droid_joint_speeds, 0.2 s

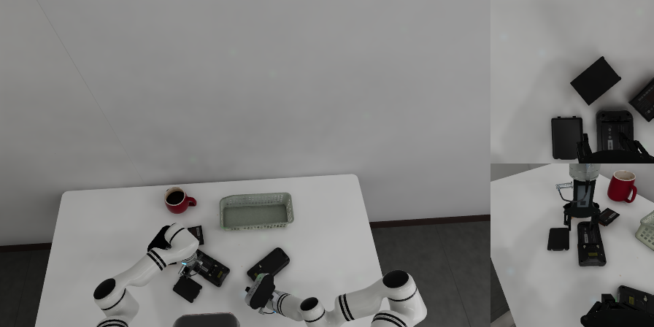R joints 47 83 7 116 6 -42 -112, 259 -35 91, 33 48 -82, 83 -56 0, 0. L joints -54 -103 -56 -63 -54 85 80, 350 154 45, 0 1 -100, 84 -54 0, 57. Camera 71 -19 1275, 49 -1 -87, -3 -100 0

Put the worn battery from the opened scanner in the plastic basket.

[0.00, 0.00, 0.00, 0.00, 0.00, 0.00, 0.00, 1.00, -0.17, -0.07, -0.04, 0.34, -0.04, -0.08, 0.14, 0.09]
